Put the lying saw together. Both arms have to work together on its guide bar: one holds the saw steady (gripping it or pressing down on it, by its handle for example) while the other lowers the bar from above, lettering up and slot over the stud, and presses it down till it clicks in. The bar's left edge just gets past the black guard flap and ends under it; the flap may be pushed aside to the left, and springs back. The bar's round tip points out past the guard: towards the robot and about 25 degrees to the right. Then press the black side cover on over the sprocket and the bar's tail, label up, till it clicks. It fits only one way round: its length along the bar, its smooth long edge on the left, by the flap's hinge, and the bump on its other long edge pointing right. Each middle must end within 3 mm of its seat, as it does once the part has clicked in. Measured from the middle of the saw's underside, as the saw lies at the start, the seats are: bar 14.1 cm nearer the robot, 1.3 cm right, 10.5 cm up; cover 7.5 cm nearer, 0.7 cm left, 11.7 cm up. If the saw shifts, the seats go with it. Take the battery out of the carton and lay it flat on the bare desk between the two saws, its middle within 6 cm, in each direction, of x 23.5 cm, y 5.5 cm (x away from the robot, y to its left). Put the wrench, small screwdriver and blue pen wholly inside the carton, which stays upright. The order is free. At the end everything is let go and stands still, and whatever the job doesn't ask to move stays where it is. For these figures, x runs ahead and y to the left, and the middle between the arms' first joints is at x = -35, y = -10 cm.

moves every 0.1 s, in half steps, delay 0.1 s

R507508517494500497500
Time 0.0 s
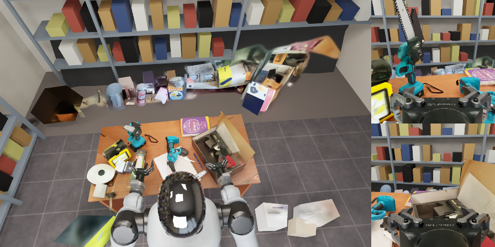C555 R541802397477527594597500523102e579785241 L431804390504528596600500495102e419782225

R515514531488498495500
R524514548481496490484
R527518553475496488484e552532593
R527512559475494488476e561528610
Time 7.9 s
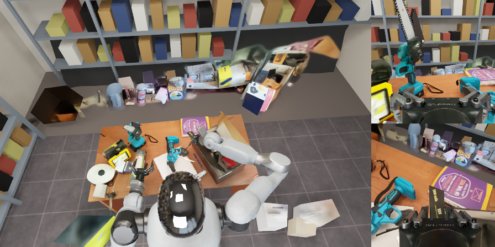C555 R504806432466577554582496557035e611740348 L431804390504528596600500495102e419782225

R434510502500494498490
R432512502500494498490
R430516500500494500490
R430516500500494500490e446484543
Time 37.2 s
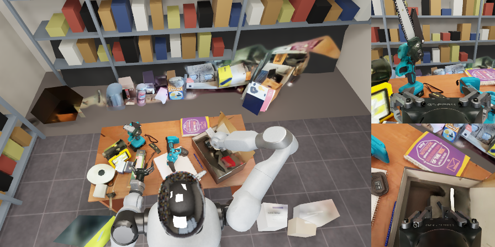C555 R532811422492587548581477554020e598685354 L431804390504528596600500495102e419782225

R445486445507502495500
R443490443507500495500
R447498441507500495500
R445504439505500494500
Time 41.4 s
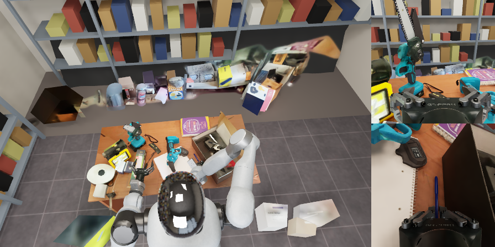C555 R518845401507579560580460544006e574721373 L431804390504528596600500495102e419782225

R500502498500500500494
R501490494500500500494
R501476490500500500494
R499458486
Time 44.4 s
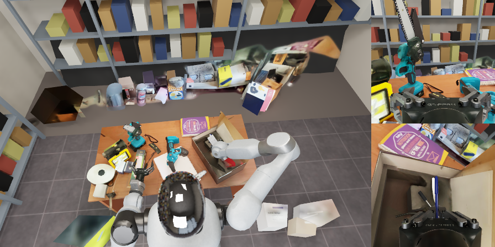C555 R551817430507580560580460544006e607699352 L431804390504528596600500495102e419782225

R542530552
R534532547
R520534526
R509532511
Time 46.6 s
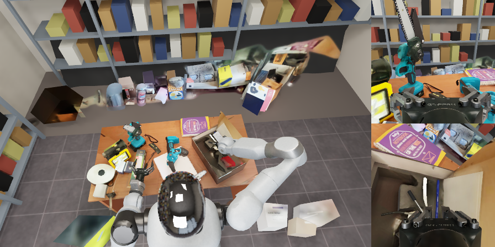C555 R552814426495583556574465557024e616697343 L431803390504528596600500496102e418781225

R473484439489464507509 Le468490503
R475482442489466507506e518464459
R473484441490464505508e509460467
R473484443492462501506
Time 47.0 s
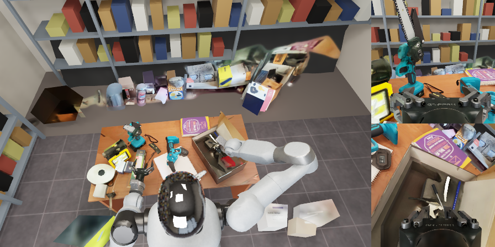C555 R546811413478586546557473577033e620692335 L431803390504528596600500495102e415780226

R473486443492464501508
R469488441492464501505 Le484494503
R467490443492464497507 Le484494503
R465494443490464495505e479464506
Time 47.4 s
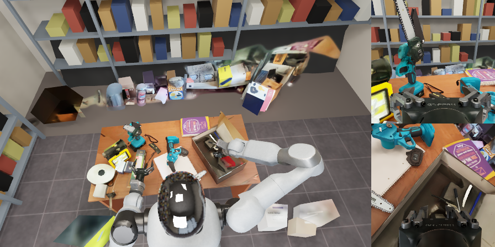C555 R539809400468589533535478591041e619686333 L431803390504528596600500495102e413781227

R463496445490464495508 L513510513489504489500
R465500447490464495506 L526520526478510478500
R463506447488462495508 L533516541476512476489
R462508448489462493505 L534522547476510478489
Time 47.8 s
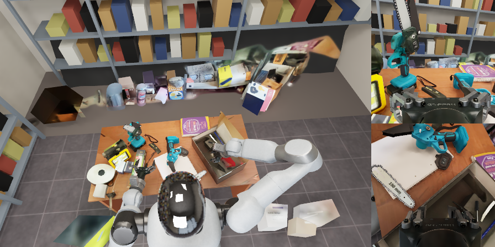C555 R532810390465592519512484598048e614681336 L436808394514539591599486491100e412785234

R464514453491464493508 L538528550474508478484
R462520454490464495505 L540528550474508478490e475538600
R464530457488464497508 L542526550472506477488e408502612
R465534463488462497505 L538532548470506479492
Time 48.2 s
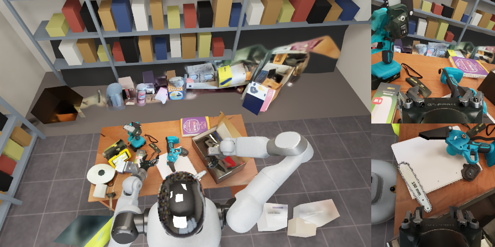C555 R524814378465594501482493598057e604680346 L446813404529554579593464491081e403791257

R467542467490462497500 L538534548469506483488
R466548471490464499500e457536554 L538534548467506483492e419466627
R470550473490468501500e466544549 L532530545471506485493e437466617
R473544484492474503500 L523526540477502488500
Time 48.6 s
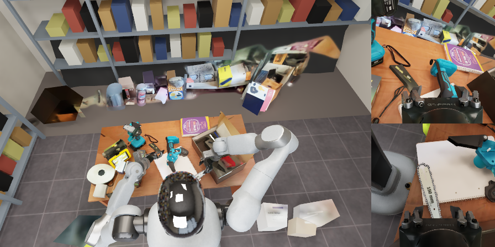C555 R518823371466593486458499591058e596685355 L454819413539565565587451496071e388786278

R481536488494478503500 L519524530479500490500
R490520495498488502500 L513514517488500495500e476476548
R494518497498490502500 L507510517490502497500e474474542
R490518497498488502500 L511514513488502495500
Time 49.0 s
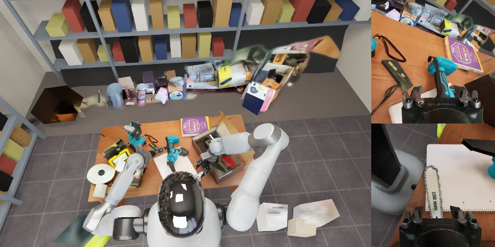C555 R515828369466592480449500586058e592690360 L457822416543569558584446501070e385783290

R492520497498490502500 L510508519490500495500
R494514497498492502500 L511510511490500495500e485478535
R496514500498492502500 L511506511492502497500e473466538
R494514499498492502500 L503508514494500499500
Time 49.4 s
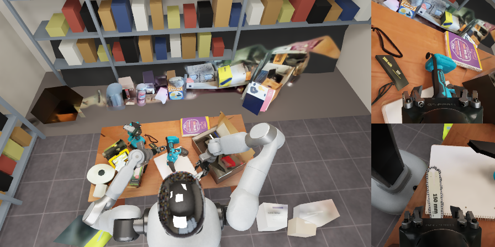C555 R514831368466591476444501583058e590692363 L460824419546571553583444504070e383780297

R494514499500492502500 L509508513492500497500
R496512498500492502500 L509508511492500495500e485476529
R498506500 L503502508e480474520
L494502503
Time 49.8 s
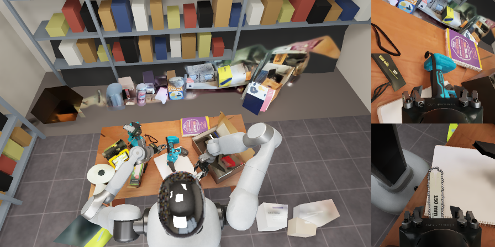C555 R513833367466591475440500580058e588694364 L461825420547572551582443506070e381777301

hold
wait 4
R493516493500500500491 L513514513500500500491
R485534485500502500491 L522530528500498500491
R483542482498502500493 L531544537500498500490e516500542
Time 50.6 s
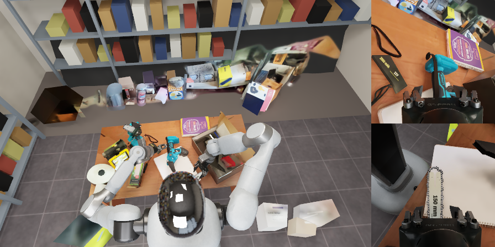C555 R512837366466591475441500580051e587697365 L464828424547572551581442506062e382777304

R485540485 L529550539500498500494e512492547
R490524495 L514534523
R494516495 L509528517
R494516499 L512522521e504488528
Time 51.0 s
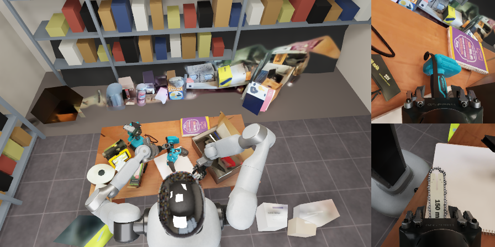C555 R510841364466590474441501580050e584701367 L468835428547572552581442507058e384776310

R496514498500500500460 L511516515500500500460e494478528
R500506500500500500460 L498506504500500502460
R500502502502500500460 L494502501500500502460
R500502500500500498465 L496502502500500502462
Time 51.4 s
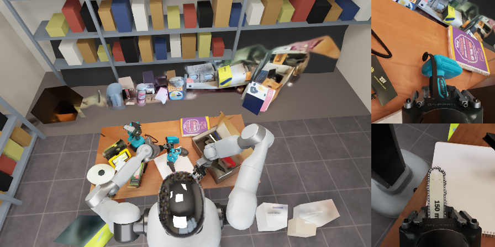C555 R509842364466590474440501580035e584702368 L469836429547572551581442506039e383774313

R502502500500500498465 L496502502500500502461e485478513
R502502500500500500465e508506499 L496502502500500500461e483472515
R504488500e515496493 L496502502
R504476500 L496502502
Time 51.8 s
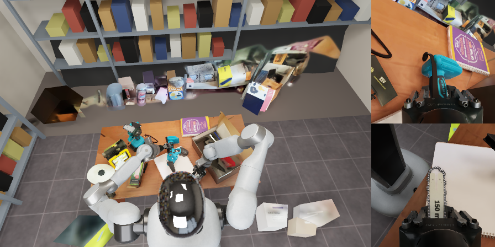C555 R510842364466590474440501580035e584701368 L469836429547572551581442506039e382771315

R500478502 L496502502
R498478500 L496502502e491484509
R498478498 L496502502e489480511
R498478500 L496502502
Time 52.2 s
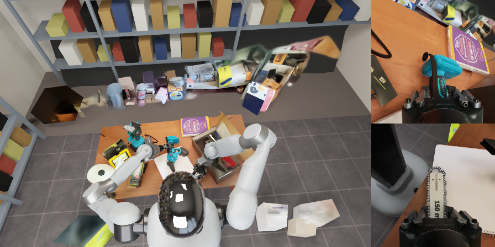C555 R510838364466590474440501580035e586699366 L469836430547572551581442506039e381770315

R498480500
R500482500 L496502500
R498482500 L496502500
R498482500 Le493486507
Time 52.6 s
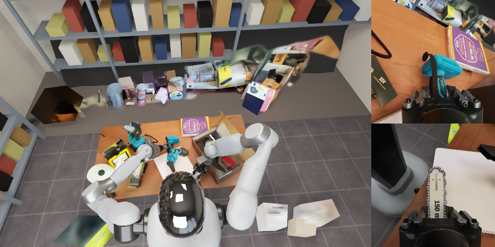C555 R510835364466591474440501580035e587697365 L469836430547572551581442506039e380768316

R498484498 Le491484509
R500490500
R500496498
hold
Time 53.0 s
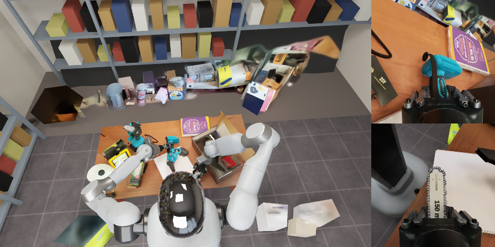C555 R510833364466591474440501580035e587695365 L469836430547572551581442506039e379767317

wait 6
R490480497501516494490
R481462492499530490490
R472436477501534490490
R475424468501536490490
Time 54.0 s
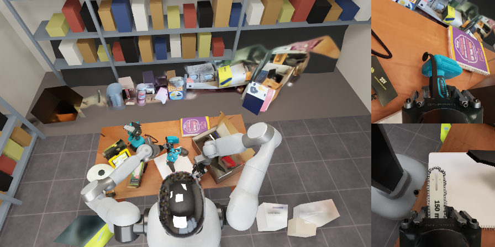C555 R507827363468593480457504590035e589691362 L469836430547572551581442506039e379766317

R473420467501534494490
R474428476500534496490e533474469
R475444492502536498490e524482476
R472454500502536498490
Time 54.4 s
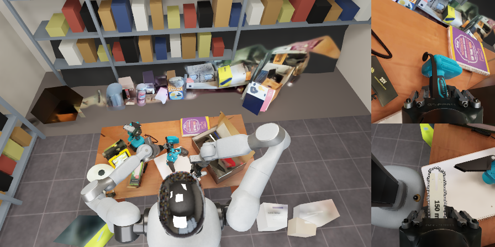C555 R501812360468594491487505599035e594684357 L469836430547572551581442506039e379766317

R475466510502536498490
R475472516502536500490
R476480522500538500490e476474502
R474486522500538500490e459464506
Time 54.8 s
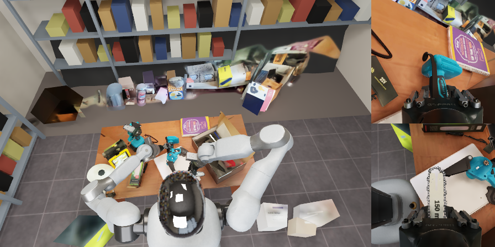C555 R495807365467594500516505599035e594682356 L469836430547572551581442506039e379766317

R477492532504536498490
R475496530502536500490
R471500528500536502490e455482514
R471502532500538502490e444478517
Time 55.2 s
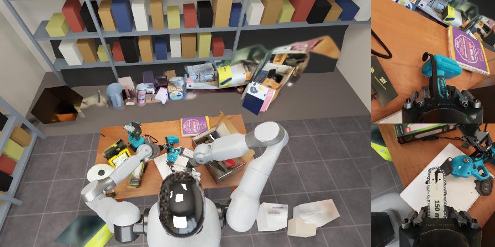C555 R490806371468594509542505590035e586679358 L469836430547572551581442506039e379766317

R475506538502538498490
R471508538502538498490
R467512531500536498490
R467516531500536496490
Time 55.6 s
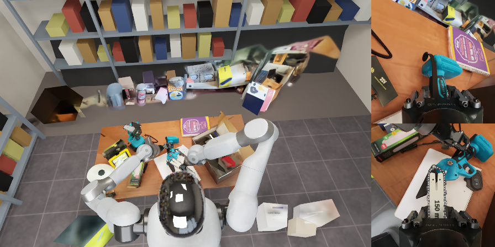C555 R486808378474595518566504575035e577679362 L469836430547572551581442506039e379766317

R478510520500522498490
R478510516500518498490e488534521
R482514519500524498490e492546523
R475514516500522500490
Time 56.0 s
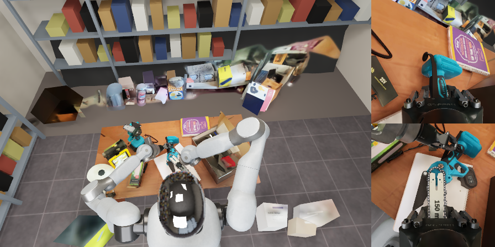C555 R483811382479595522578502563035e572684366 L469836430547572551581442506039e379766317

R483508511500512500490
R487508509502512500490e505544514
R491512509502514500490e513558517
R486514503500514502490
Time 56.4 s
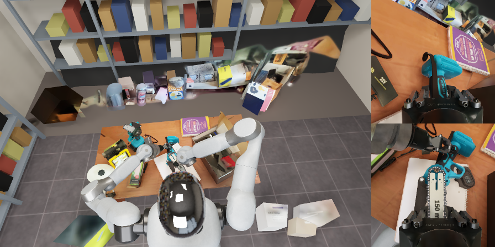C555 R482812384482595524582501557035e571690369 L469836430547572551581442506039e379766317

R487512507500514502490
R489512507502514500490e503552512
R493510505502512500490e511560513
R490508499498506502490
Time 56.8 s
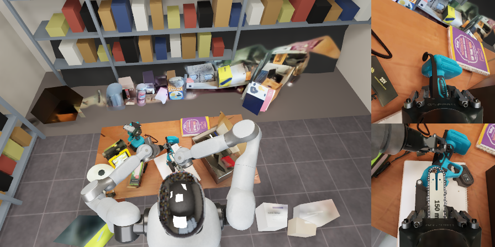C555 R481815385484595527587501549035e571697371 L469836430547572551581442506039e379766317

R494502503
R498500504
hold
hold
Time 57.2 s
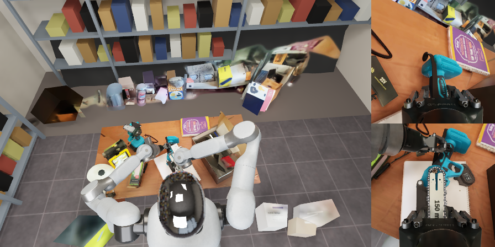C555 R480815385484595526588501548035e572702372 L469836430547572551581442506039e379766317

R496506502
R492510503
R494514503e508540505
R498516502e516550503
R498512498
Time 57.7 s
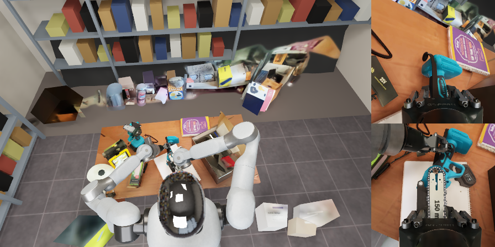C555 R479817385484595527588501548035e573705372 L469836430547572551581442506039e379766317

R498512500
R500516498
R502514498e510534501
R505516494e512540499
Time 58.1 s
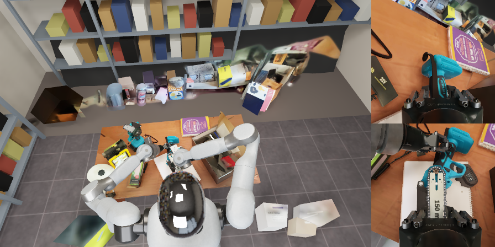C555 R479818386484595527587501549035e574709372 L469836430547572551581442506039e379766317

R505518494
R505516494
R505512494
R504508496
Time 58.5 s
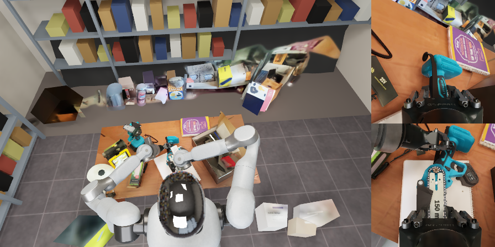C555 R479820386484595527588501548035e575713372 L469836430547572551581442506039e379766317

R504508496
R504506496
R502506496
R502506496
R504506496
R504506496
R500502498500500500515 L500500500500500500525
R498498500500500500515 L500498500500500500525
R500500500500500500513 L500498500500500500523
R496496502500500500505e506516499 L510492501500502498508
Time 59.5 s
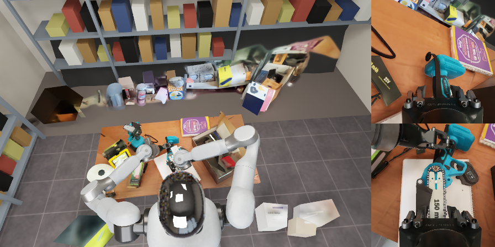C555 R479820385484595526588501548048e575714372 L467837429545573551582444507062e379766317

R496496502e508520499 L512492501
R496498504 L512492503
R500484502 L501472488e480478496
R502468498 L490452473e465464483
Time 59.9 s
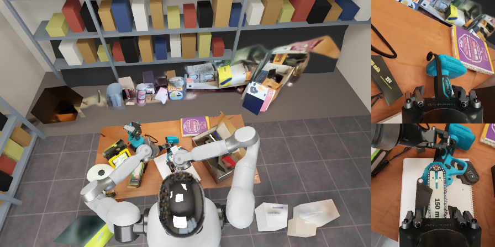C555 R480819384485595526588501548049e577715372 L465836427545574551583444508063e375763314

R503448490 L475426460
R503438488e525492492 L476412450505502494500
R499458494e519502494 L493436469505502494500
R494484497 L515470487
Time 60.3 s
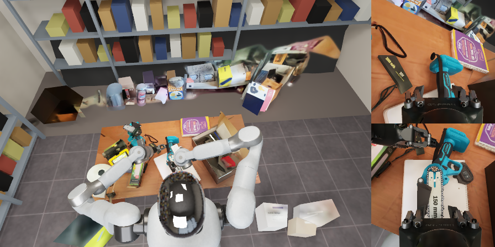C555 R481811383484595526588501548049e579713371 L458825420545573552583444507063e369757310

R498498498 L522488496
R498496500 L518488502
R498496502 L516488501
R498496502 L516488501
R498496502 L516488501
R498496502 L516488501
R498496502 L516488501
R498498502 L514490501
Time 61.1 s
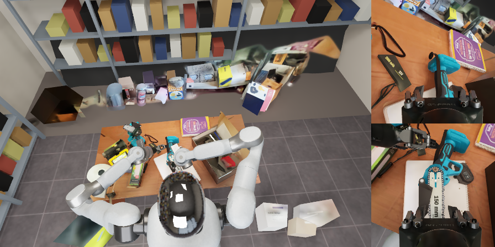C555 R481811383484595526588501548049e580713371 L459825420546573551582443507063e368756309

L508492503
L504494502
L502496502
L502496502
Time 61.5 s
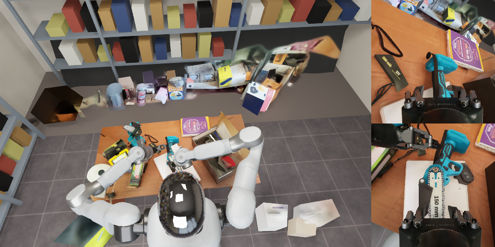C555 R481811383484595526588501548049e580713371 L460824420547572551582443506063e368756309

L502498500
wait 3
R515504513501486494500 L485498487503502508500
R532508527501472486500 L468498473509504515500
R547510540503470484512 L455484460509504515500
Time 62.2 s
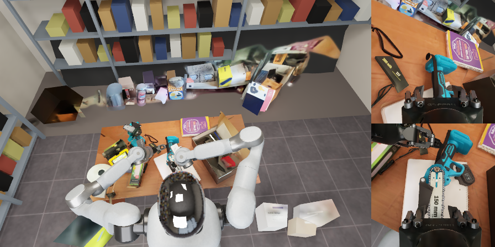C555 R484811385486596525580496560051e582712370 L456823417543572554585447503063e366753305

R544512542503472486512 L456470454505502510500
R535510531501482490508 L469468469505502507500
R526510528501484492508 L468466471503502506500
R522510528501480492506e492454497 L461462464503502506500
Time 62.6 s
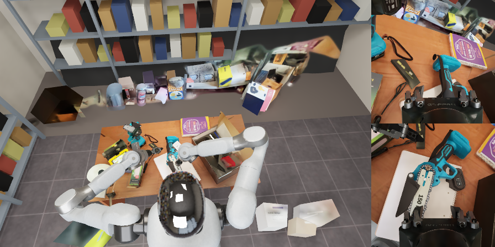C555 R489813390488596524570491571061e584708369 L450818411540573555587451501063e361746299

R525512532501478492505e488444497 L453454462505502508500
R520504528503486492500 L474472472504502504500
R516510523501486494505 L476472474502502504500
R510514525499478494505e462438501 L463466467503502506500
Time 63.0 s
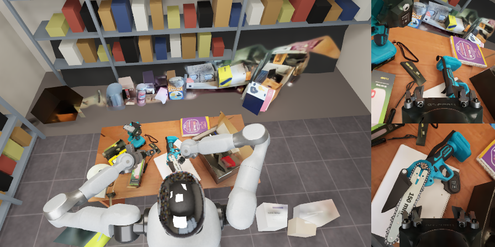C555 R491815394489597523559488580067e581700369 L443810405538573557589455499063e357736291

R517514532501478492500e450426500 L457460466505502508500
R516510542503472488505 L480480478
R514516541501468488505 L497494492
R512520545501466488507e440462501
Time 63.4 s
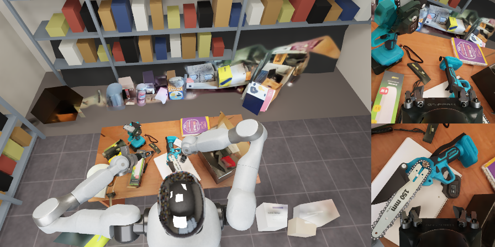C555 R492818399490597520540486591073e572691369 L437805401536573558591458497063e355729286

R510520545501464488505e440470503
R506518545503464488506
R504518545501466488505
R500520540499466490507e436488502
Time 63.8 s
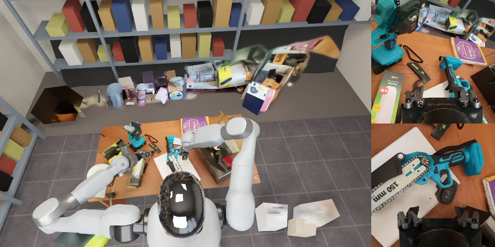C555 R493823406493598517513484598080e561686369 L437805401536573558591458497063e355729286

R498522542501466490505e436494502
R500520542501464486507
R497518538499464488505
R493520534499464488507
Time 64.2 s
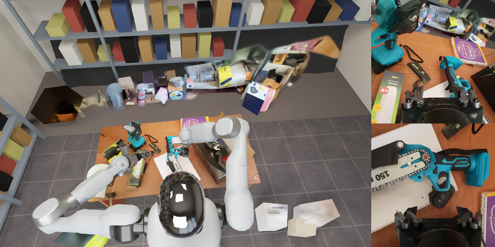C555 R492827412496599515482485597088e550688371 L437805401536573558591458497063e355729286

R493520534499466486505e475534512
R489518529499466484508e489548515
R484518523497472488506
R487510513499484492500
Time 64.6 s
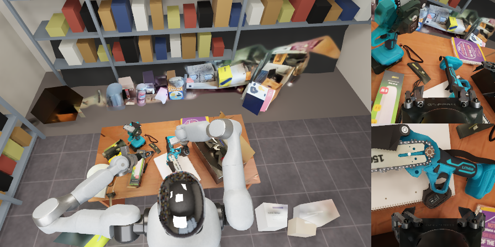C555 R492831416503599514460489591095e546693372 L437805401536573558591458497063e355729286

R485508507497484488500
R486508505497480484500e503560514
R480510502497484488500
R484510495497492488500
